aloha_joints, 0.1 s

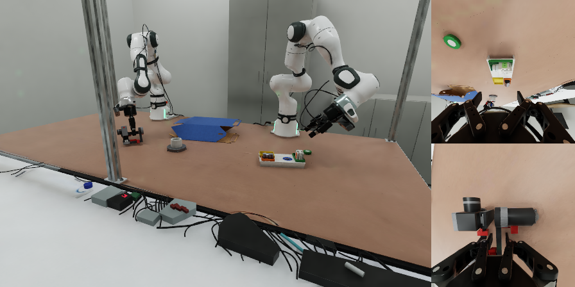R joints 11 23 14 -132 61 170 6, 537 -300 48, 24 34 -91, -62 -66 -42, 36. L joints 21 14 18 -124 -48 107 -42, 468 703 158, 22 -68 -70, 94 33 -2, 89. Camera 1665 804 487, -85 -41 -32, -43 90 0
[0.364, 0.247, 0.318, -2.161, -0.839, 1.876, -0.728, 1.00, 0.193, 0.399, 0.237, -2.297, 1.072, 2.974, 0.111, 0.41]

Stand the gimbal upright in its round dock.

[0.361, 0.242, 0.318, -2.166, -0.833, 1.878, -0.733, 1.00, 0.193, 0.399, 0.237, -2.297, 1.072, 2.974, 0.111, 0.41]
